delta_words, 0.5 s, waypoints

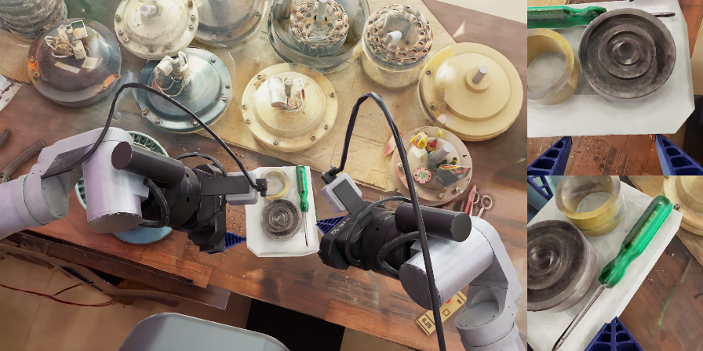R 87 1033 251, -55 74 39, 71 18 68, 0. L -34 1032 262, 60 80 2, 4 0 -100, 66. Camera 1223, 0 95 31, 100 0 0

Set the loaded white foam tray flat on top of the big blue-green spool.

R left 80 up 22 away 14 tipaway 1 ccw 6 tipleft 1 open 1 L left 60 up 25 away 9 ccw 4 tipright 2 close 1
